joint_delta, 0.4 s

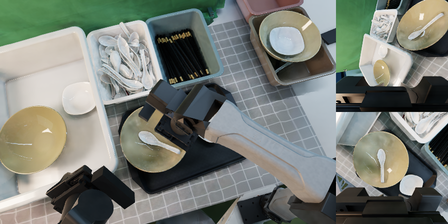R joints 39 104 97 -74 -1 -4, 253 -96 159, 11 10 -99, 68 -73 0, 46. L joints -53 61 66 -65 -33 23, 206 210 231, 69 0 -73, -67 -39 -63, 50. Camera 154 -12 766, 30 -7 -95, -26 -97 -1

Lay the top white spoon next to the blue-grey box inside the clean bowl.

R458466544432487439504 L500500500500500500499
